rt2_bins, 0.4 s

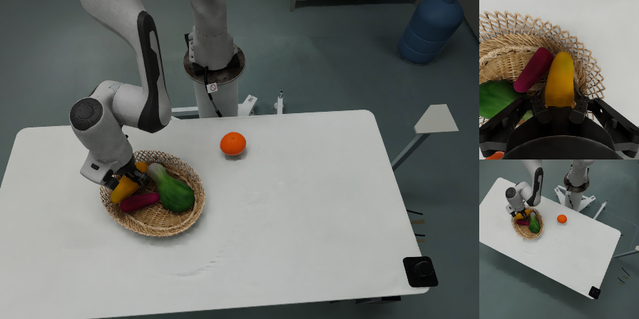R 445 -353 33, 0 1 -100, -70 -71 -1, 64. Camera 905 -168 887, -45 14 -88, 28 96 1

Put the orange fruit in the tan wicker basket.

0 128 131 164 128 128 127 56
